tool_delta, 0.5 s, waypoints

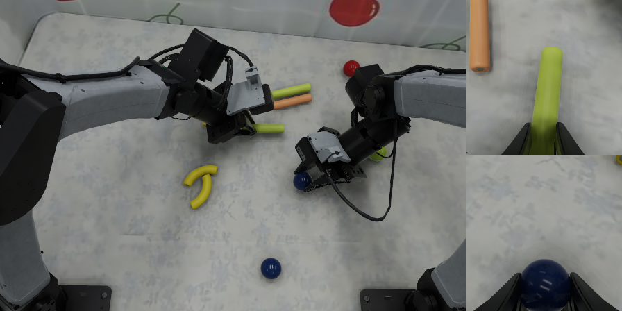R 130 644 241, -67 67 -30, -40 2 92, 34. L 28 639 348, 65 75 7, 15 -4 -99, 18. Camera 678, 0 91 41, 100 1 0

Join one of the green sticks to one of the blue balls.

R500500500500500500489 L487571479490505516487
